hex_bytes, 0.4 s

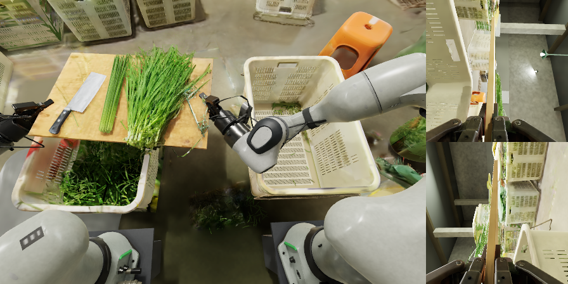R -26 613 453, -61 3 79, 2 100 -2, 10. L -581 614 416, 67 -1 75, -3 -100 1, 10. Camera 711, 2 92 40, 100 -2 0

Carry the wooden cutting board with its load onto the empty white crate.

A6E7F866F8017E97FBFE85D87FD9EB803812802FF1
